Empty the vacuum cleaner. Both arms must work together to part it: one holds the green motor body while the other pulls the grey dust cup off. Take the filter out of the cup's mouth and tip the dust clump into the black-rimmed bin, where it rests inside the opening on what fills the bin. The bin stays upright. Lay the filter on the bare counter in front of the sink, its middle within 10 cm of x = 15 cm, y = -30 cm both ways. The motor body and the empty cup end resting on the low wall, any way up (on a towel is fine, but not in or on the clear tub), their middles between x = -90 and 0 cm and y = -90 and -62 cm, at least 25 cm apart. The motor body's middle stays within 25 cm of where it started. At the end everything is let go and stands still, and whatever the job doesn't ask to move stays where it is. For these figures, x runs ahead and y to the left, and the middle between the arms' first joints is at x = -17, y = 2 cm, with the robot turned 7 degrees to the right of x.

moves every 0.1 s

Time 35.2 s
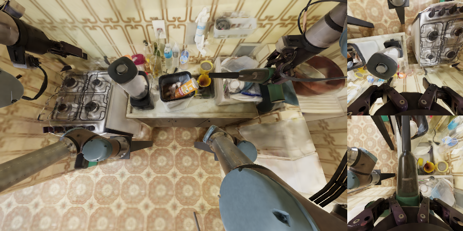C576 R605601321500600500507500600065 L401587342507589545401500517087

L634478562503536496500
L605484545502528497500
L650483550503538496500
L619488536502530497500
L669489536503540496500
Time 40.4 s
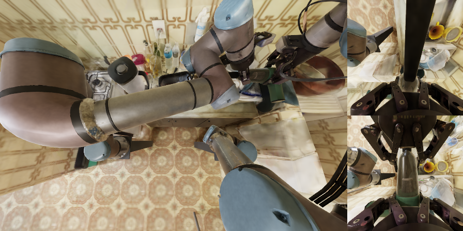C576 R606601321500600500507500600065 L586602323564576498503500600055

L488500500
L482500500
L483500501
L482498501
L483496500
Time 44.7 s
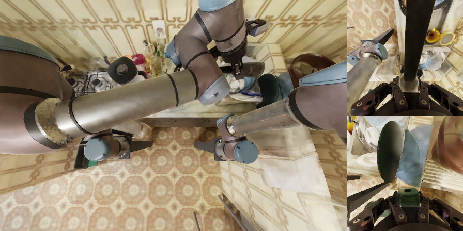C576 R701645302500600500599500515065 L574593323564576498503500600055

R524517477500512500490
R513510488500506500490
R506505494500503500490
R503503497
R501502499
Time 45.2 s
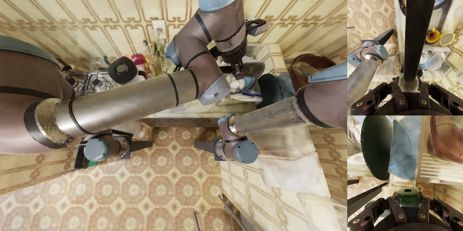C576 R705648297500600500600500508065 L574593323564576498503500600055

hold
hold
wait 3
R500504500 L496499504500500495490
R500509500 L492498508500500490490
R500514500 L488496511500501486490
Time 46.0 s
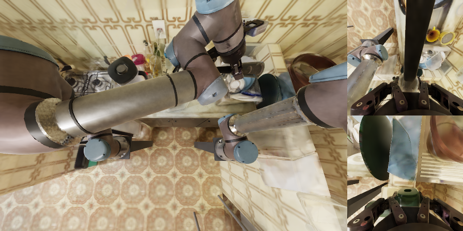C576 R705650297500600500600500507065 L574593324567574498503500600055

R500517500 L485493514500501483490
R500515500 L483492515500501482490
R500512500 L483492515500500481490
R500509500 L482491515500500481490
R500507500 L483491515500500480490
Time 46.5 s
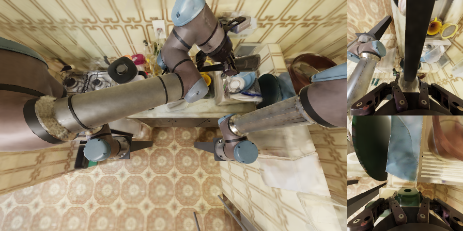C576 R705654297500600500600500507065 L569591329580561497503500600055

R500505500500500500518 L483490515500500480490
R500504501500500500518 L483489515500501480490
R499503501500500500518 L483489515499501481490
R499502501500500500518 L484490515499501481490
R499502501501500500518 L487492511499500486490
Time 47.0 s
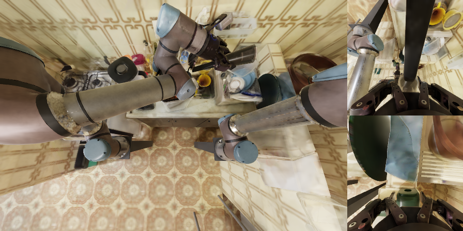C576 R705655297500600500600500507079 L565588333590543496504500600055

R499495502500500500506 L488491511500500485490
R499489503 L488490511500500485490
R500483503 L488487511500500484490
R500478503 L488485511500501482490
R500475502 L489483510499501482490
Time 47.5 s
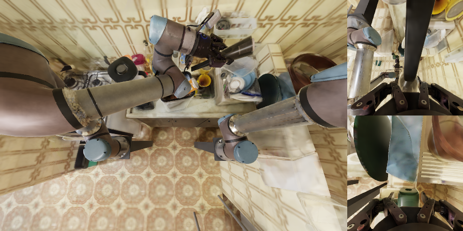C576 R705652298500600500600500507082 L562584336596527496504500600055

R500474501 L490481509499501481490
R500474501 L492479507499501481490
R500474500 L494478505500500481490
R501479500 L496482503500500485490
R501485500 L497488502500500490490
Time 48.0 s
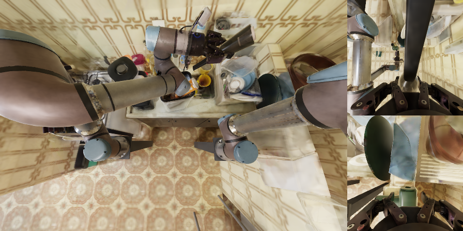C576 R705645298500600500600500507082 L560578338600508495505500600055

R501491500 L498493501500500494490
R500494500 L499497501
R500496500
R500497500
hold
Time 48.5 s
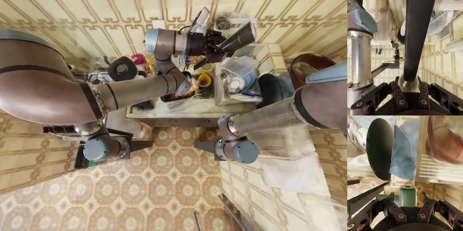C576 R705643298500600500600500507082 L559576339600504495505500600055

hold
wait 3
R497499504501498501500
R490492514502494502500
R477482531504488504500
R461468550506481507500
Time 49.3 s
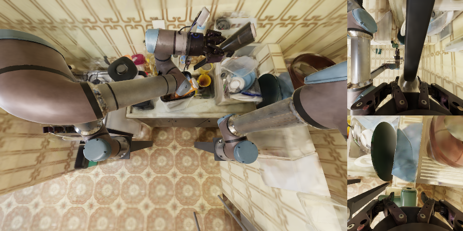C576 R703641301499600501599501512082 L559577339600505495505500600055

R441454568509473509500
R419439582511466512500
R431449566509472510500
R413439570511468512500
R394429571512464513500
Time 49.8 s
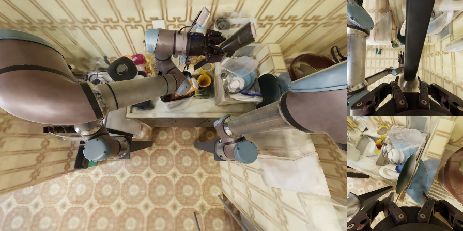C576 R683626323487599509591509541082 L559577339600505495505500600055

R411441556510471511500
R389428557512466513500
R416446539509475510500
R392432539511470512500
R417448527509477509500
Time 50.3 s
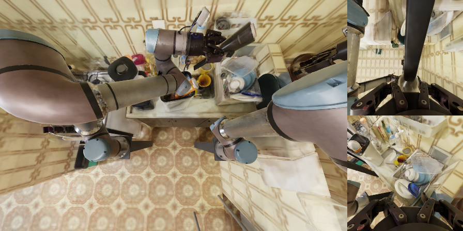C576 R654607339471595513572512569082 L559577339600505495505500600055

R390433526511472512500
R415448517508478509500
R389434514510473512500
R370423505512469514500
R392436502510474512500
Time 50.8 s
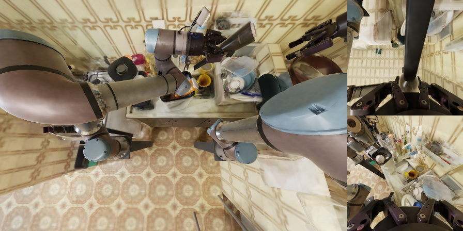C576 R623588346457589513549511587082 L559576339600504495505500600055

R380428493511472513500
R413448492508480510500
R404442484509478511500
R401439477509478512500
R399438472509478512500
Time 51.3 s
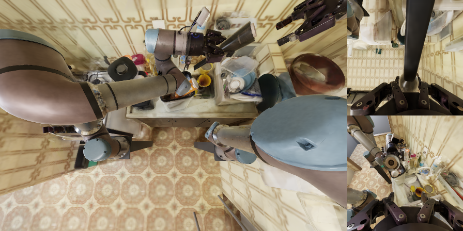C576 R592569344444582510525506597082 L559576339600505495505500600055

R409443471508480511500
R429456475507485509500
R454471482504490506500
R473483489503494503500
R486491494501497502500
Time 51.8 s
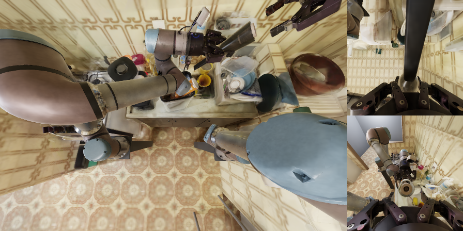C576 R572557338436577506510501600082 L559576339600505495505500600055

R493496497
R497498499
hold
hold
hold
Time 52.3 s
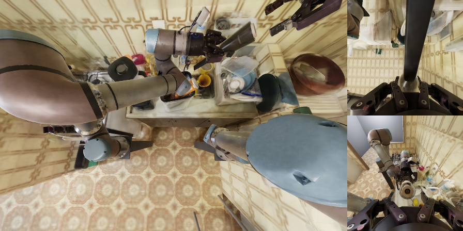C576 R571556337436576505509500600082 L559576339600505495505500600055

hold
hold
R496504501500500500474
R492507501500500500474
R489511501500500500474
R487514501
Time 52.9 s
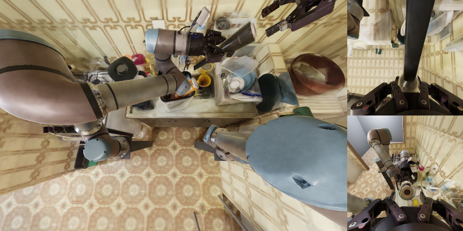C576 R569557337436576505509500600068 L559576339600505495505500600055

R489512501500500500481
R491510500
R493508500
R495506500
R496504500
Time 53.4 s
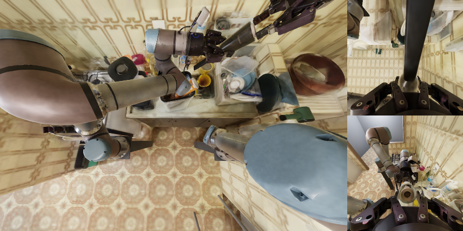C576 R567560338436576505509501600056 L559576339600505495505500600055

R498503500
R498502500500500499460
R498502499500500499460
R499501499500500499460
hold
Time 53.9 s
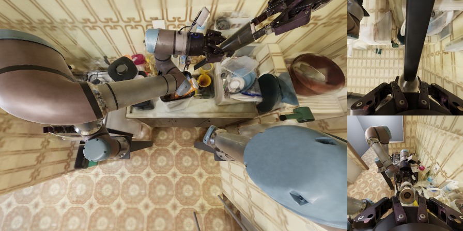C576 R566561338436577505509500600045 L559577339600505495505500600055

R500501499500500500460
R500501499500500500460
R503497499500500500460
R505494499500500500460
R509489499
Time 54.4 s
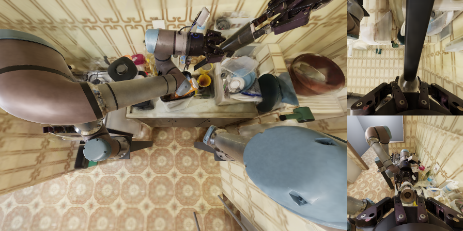C576 R566561337436577505509500600041 L559577339600505495505500600055

R513485500
R511487500
R512486500
R513486499
R511488499
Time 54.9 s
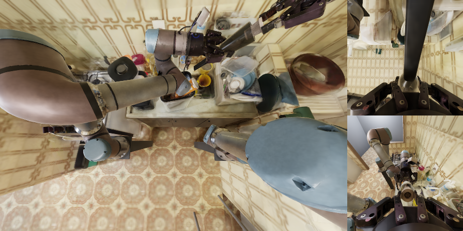C576 R570556337436577505509500600041 L559577339600505495505500600055

R512487499
R513486499
R511489500
R512487500
R513486500
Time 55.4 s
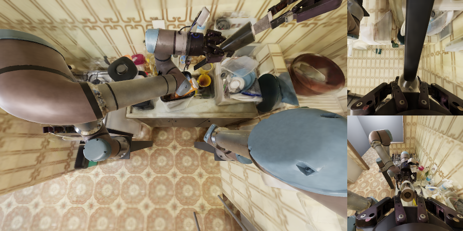C576 R573553337436577505509500600041 L559576339600505495505500600055

R511488500
R508492500
R505495500
R503498500
R502499500
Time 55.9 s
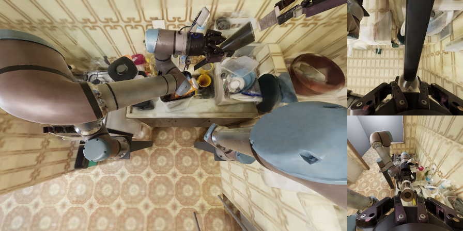C576 R575550337436577505509500600041 L559576339600505495505500600055

hold
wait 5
L498499500499499501490
L493497499496496504490
L484496498493492508490
L471497495489487513490
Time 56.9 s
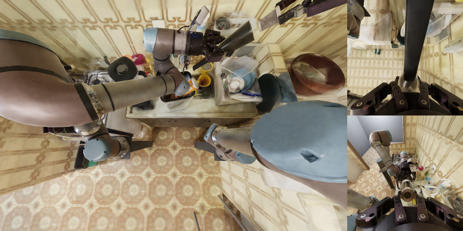C576 R575550337436577505509500600041 L558576339600508498502503600055

L455502492486482518490
L436512488484477523490
L415526484483473527490
L395542480484470531490
L376557477486469534490
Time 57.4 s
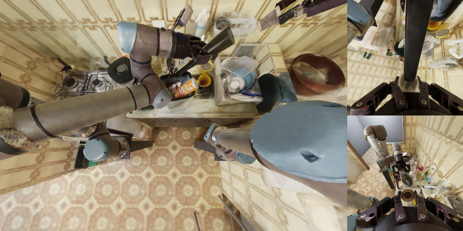C576 R575550337436577506509500600041 L538580336593533519475516596055

L399549481490476527490
L390558480492477527490
L386564480494478527490
L409552484496483521490
L404556484497483522490
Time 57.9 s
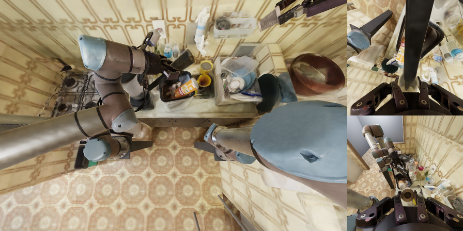C576 R575550337436577505509500600041 L505597331572559536449512585055

L406555485499484521490
L411553486500486519490
L427543489500489516490
L450530493500492511490
L470518496500495506490
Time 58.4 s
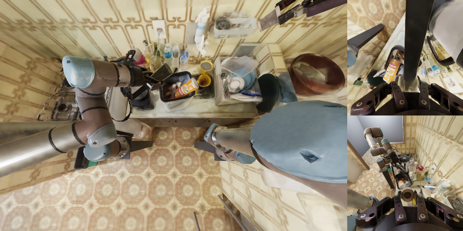C576 R575550337436577505509500600041 L482611328555571544437502577055

L485510498500498503490
L493505499
L497503499
L498502499
hold
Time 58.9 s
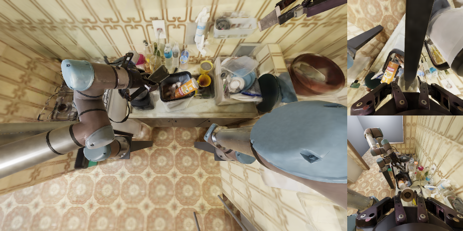C576 R575550337436577505509500600041 L479613328554572545436500576055

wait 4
R501502501
R502507503501498499490
R505517508502496498490
R507529513503493496490
R510543519504489495490
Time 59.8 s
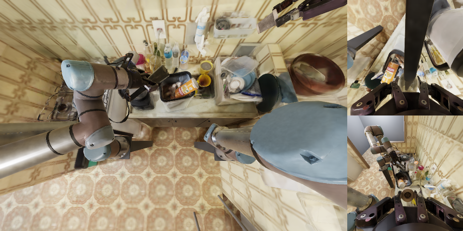C576 R576554338437578505506499600041 L479613328554572545436500577055

R512556524505486493490
R513569528506483492490
R512582531507481490490
R511594532507479489490
R508604532508476488490
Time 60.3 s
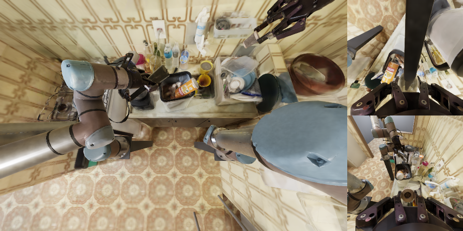C576 R580575347444583499488493599041 L479613328554572545436500577055

R505613530509474487490
R501621527509473487490
R497627522510471486490
R493632516510470486490
R493602510508477489490
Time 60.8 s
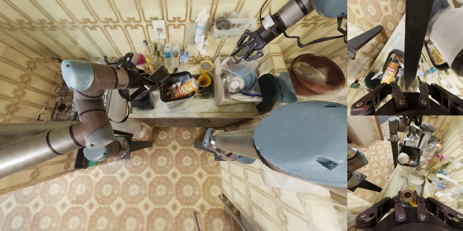C576 R580610355458590494459487590041 L479613328554572545436500577055

R490603504508476489490
R488604498508476489490
R485612492508473488490
R482618484509471487490
R480618476509470487490
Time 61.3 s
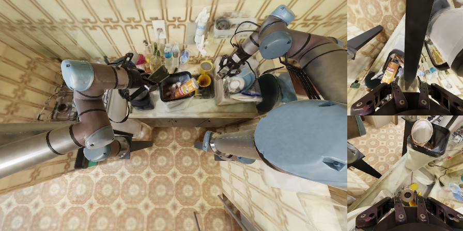C576 R577643354471595492435487575041 L479613328554572545436500577055

R479613469509471487490
R480606462509471487490
R481596457508472487490
R483586454508474488490
R485576452507476488490
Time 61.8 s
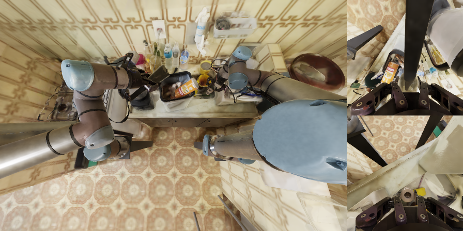C576 R570674344487599494415491552041 L479613328554572545436500577055

R487566452507478489490
R490555454506480490490
R492545457505482492490
R494536462504485493490
R496527469503488495490
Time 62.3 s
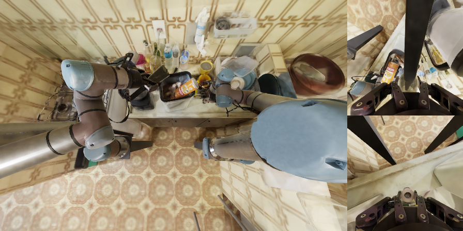C576 R567690331497600499406498533041 L479613328554572545436500577055

R497519477502492496490
R499512485501495497490
R499507492501497498490
R500504496
R500502498
